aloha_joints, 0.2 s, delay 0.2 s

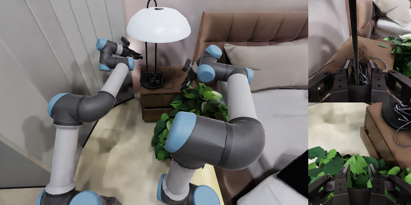R joints -202 -84 89 -98 -66 -88, 595 -238 573, 19 36 -91, 91 -41 3, 35. L joints -191 -42 44 -138 -134 34, 881 39 624, 37 -78 -51, -90 -43 0, 32. Camera -105 -23 1187, 68 -3 -73, -4 -100 0
[-3.337, -0.728, 0.770, -2.402, -2.336, 0.598, 0.37, -3.523, -1.459, 1.558, -1.716, -1.160, -1.528, 0.42]

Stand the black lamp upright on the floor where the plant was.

[-3.337, -0.728, 0.770, -2.402, -2.336, 0.598, 0.37, -3.359, -1.262, 1.504, -2.166, -1.360, -1.088, 0.42]
